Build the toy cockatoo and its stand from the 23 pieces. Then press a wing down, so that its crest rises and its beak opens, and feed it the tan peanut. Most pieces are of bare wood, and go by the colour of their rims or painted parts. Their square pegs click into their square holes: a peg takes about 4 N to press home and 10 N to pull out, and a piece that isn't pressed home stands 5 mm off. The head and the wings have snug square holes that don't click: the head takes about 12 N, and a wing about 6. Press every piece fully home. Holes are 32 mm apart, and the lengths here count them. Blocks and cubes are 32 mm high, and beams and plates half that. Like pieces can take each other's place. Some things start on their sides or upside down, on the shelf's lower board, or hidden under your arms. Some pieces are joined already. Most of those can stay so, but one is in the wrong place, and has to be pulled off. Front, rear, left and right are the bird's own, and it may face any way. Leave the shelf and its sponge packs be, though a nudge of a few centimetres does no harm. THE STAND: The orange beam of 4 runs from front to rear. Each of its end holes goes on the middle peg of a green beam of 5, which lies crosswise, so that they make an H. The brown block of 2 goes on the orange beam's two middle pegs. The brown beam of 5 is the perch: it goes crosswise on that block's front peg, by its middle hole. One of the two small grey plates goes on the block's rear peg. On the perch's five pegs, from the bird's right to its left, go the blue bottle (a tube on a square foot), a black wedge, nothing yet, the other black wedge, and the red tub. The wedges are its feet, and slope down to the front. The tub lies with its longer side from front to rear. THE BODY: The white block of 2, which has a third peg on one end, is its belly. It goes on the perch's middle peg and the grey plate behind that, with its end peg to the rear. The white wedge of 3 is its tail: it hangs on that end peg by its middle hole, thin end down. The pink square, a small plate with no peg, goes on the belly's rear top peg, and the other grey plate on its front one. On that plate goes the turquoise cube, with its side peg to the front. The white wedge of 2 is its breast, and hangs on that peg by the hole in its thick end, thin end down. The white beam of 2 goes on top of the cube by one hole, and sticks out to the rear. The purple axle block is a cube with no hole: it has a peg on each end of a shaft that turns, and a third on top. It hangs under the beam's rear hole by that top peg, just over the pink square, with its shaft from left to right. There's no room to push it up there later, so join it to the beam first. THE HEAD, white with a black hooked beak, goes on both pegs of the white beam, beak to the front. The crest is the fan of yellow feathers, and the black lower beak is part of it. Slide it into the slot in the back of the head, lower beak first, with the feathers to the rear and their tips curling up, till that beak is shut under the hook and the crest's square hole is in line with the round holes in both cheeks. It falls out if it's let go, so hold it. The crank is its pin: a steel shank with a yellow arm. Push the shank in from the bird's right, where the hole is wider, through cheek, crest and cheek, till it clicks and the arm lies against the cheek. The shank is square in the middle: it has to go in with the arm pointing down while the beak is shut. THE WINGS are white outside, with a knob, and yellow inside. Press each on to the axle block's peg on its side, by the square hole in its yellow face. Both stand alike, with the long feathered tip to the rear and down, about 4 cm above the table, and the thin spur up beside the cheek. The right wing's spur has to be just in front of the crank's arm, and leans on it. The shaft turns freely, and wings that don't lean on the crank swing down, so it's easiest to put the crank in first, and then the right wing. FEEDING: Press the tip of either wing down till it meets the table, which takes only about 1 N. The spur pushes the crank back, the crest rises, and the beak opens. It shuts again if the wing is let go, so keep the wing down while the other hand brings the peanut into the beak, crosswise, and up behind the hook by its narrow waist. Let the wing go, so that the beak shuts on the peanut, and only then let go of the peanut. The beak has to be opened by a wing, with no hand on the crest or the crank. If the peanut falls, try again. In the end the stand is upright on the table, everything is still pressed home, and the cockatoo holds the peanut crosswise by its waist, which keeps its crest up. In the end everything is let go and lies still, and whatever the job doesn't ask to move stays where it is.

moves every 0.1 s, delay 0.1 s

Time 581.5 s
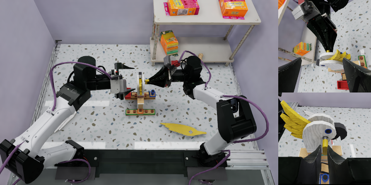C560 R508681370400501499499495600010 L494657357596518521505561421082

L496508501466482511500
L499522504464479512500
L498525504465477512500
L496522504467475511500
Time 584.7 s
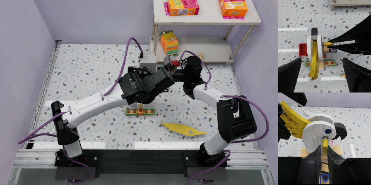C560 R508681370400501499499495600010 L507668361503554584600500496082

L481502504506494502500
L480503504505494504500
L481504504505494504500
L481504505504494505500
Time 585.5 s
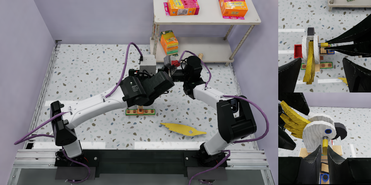C560 R508681370400501499499495600010 L509672362504552585600497497082

L478498503504495506500
L478497503503495506500
L477498502503495507500
L477498502503495507500
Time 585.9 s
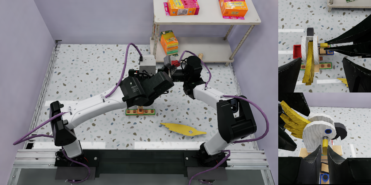C560 R508681370400501499499495600010 L509672362505552585600496497082

L477498502503495507500
L477498502503495507500
L477498502503495507500
L477498502503495507500
L479498501503495506500
L482499500502496506500
L489500500501498504500
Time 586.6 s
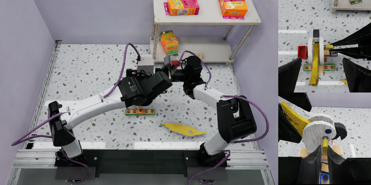C560 R508681370400501499499495600010 L505671363501550587600499500082

L493502500500499503500
L495502500
L496502499
L496501499
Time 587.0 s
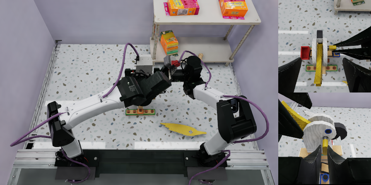C560 R508681370400501499499495600010 L504671363500550587600500500082

L496501499
L496501499
L496501499
L496501499
L497501499
L497501499
L498501499
hold
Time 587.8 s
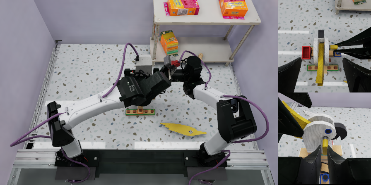C560 R508681370400501499499495600010 L503671363499550587600501501082

hold
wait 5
L500506505500500500477
L500510509500500501477
L500509510501500500483
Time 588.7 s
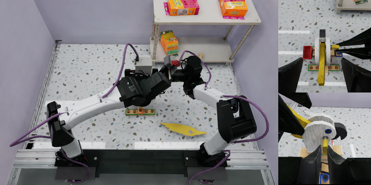C560 R508681370400501499499495600010 L502672363498550587600503501068

L503507512
L506505511501501497500
L506504510501501497500
L507503509501501496500
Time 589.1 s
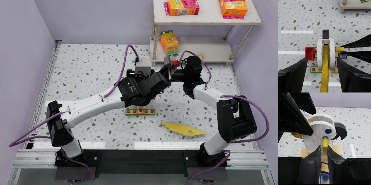C560 R508681370400501499499495600010 L501676365496550587600505502059

L507504508501501496500
L507504508500501496500
L507504509500501496500
L507502507500501496500
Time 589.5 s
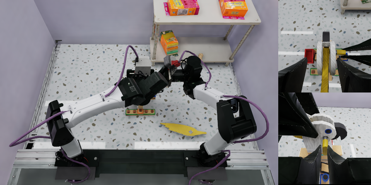C560 R508681370400501499499495600010 L501677367495549587600505503059

L508502505500502497500
L508501503499502497500
L508501502499502497500
L508501502499502497500
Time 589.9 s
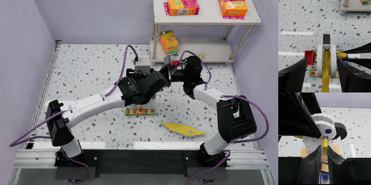C560 R508681370400501499499495600010 L501678368495549587600505503059

L508501502499502497500
L508501502499502497500
L508501502499502497500
L508501502499502496500
L507501502499502497500
L506502501499502497500
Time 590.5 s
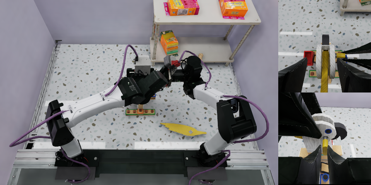C560 R508681370400501499499495600010 L501677369496549587600504503059

L505502500
L504502500
L503501500
L503501500
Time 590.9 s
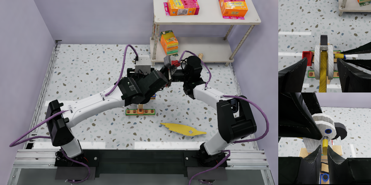C560 R508681370400501499499495600010 L502678369497549587600503502059

L503501500
L503501500
L502502499
L502501499
L502501499
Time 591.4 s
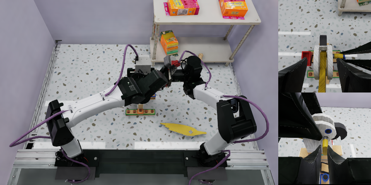C560 R508681370400501499499495600010 L502678369497549587600503502059

hold
hold
L502500500
hold
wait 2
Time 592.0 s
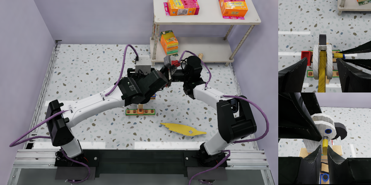C560 R508681370400501499499495600010 L502678369498549587600502501059

L501500500500500500460
L500500500500500500460
L500500500500500500460
L500500500500500500469
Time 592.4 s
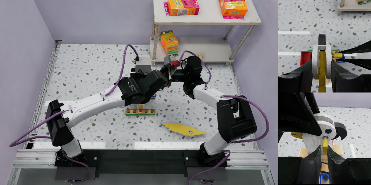C560 R508681370400501499499495600010 L503678369498549587600502501031

L500500500500500500469
L500500500500500500469
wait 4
R494500498501499500490 L509499499500501497490
R488499495502498501490 L517497497500503493490
R486499493502498501490 L524496496500505490490
R484499491503499501490 L531494495500506487490
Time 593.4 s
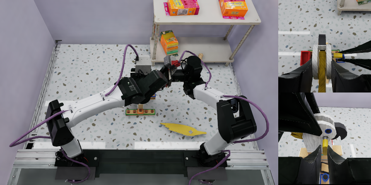C560 R508681370400501499499495600010 L503678369498549587600502501031

R484499491503497503490 L529494496500505487490
R485499490502496505490 L528494497500505487490
R487499491501494503490 L528494497500504487490
R487499491501492501490 L528494497500504487490
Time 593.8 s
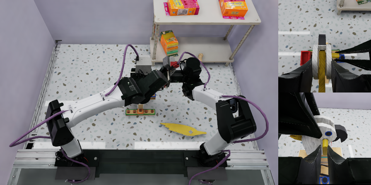C560 R507681370400500500500493600010 L503678369499550587600503500031

R488498491502492499490 L528494497500504486490
R488498490502493497490 L528494497500504486490
R490498492501495497490 L522495498500503489490
R492499494501496499490 L517496499500502491490
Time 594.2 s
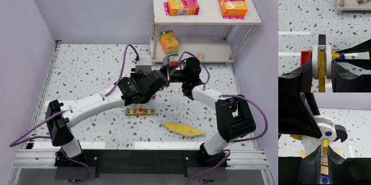C560 R507681370400500499499493600010 L503678369498550587600503500031

R494499495500497500490 L513497500500501493490
R495500496 L510497500500500495490
R496500497499498501490 L507498501500500496490
R497500498 L505499501500500497490
R498500499499499501490 L502499501500499498490
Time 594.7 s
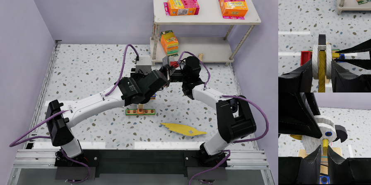C560 R507681370400501499499492600010 L503678369499550587600503500031

R499500500 L500499501500499499490
R499500500500500501490 L499500501
hold
hold
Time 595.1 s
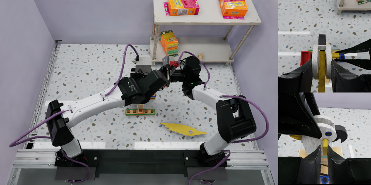C560 R507681370400501499499493600010 L503678369499550587600503500031

hold
hold
hold
hold
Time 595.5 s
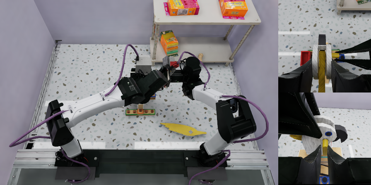C560 R507681370400500500500493600010 L503678369499550587600502500031

hold
hold
hold
hold
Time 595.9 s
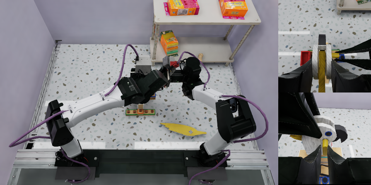C560 R507681370400500500500494600010 L503678369499550587600502500031

R499500501501499501540 L500500500501499500514
R499500501501500500540 L500500500501499500514
R499500501500500500536 L500500500501499500514
R500504503498502499500
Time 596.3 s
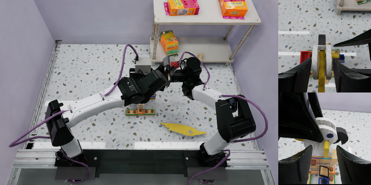C560 R507680369400499497497491600048 L503678369499550587600501501043

R500505504497502499500
R499505504497503499500
R499505505496503499500
R500506505495504499500 L499499499500500502500
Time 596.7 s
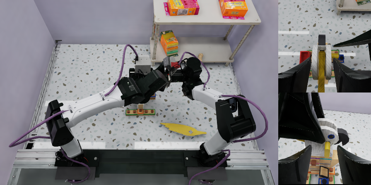C560 R507679369400498496496489599049 L503678369499550587600501501045

R501506505495504498500 L499500499
R515507505495504498500 L499492494
R530508505495504498500 L499485488
R542507513492509497500 L499478483
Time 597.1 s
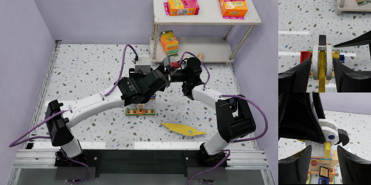C560 R508679369400498495495489599049 L502678369498550587600502501045

R548503519490514497500 L501472481
R535499516490513497500 L501478483
R526499517487516497500 L498476483
R521501522485520497500 L497473483498500503500
